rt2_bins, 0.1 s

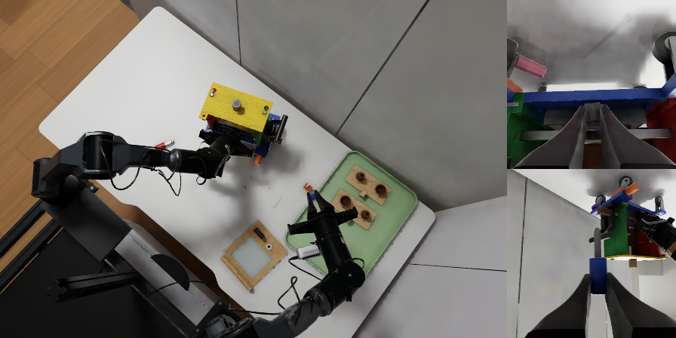R 399 -264 256, 51 71 -49, -81 59 -1, 14. L 432 31 81, 61 19 -77, -30 95 0, 14. Camera 204 -239 1191, 16 14 -98, 64 -77 0

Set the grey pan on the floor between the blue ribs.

0 128 128 128 128 128 128 255 128 128 128 128 128 129 180
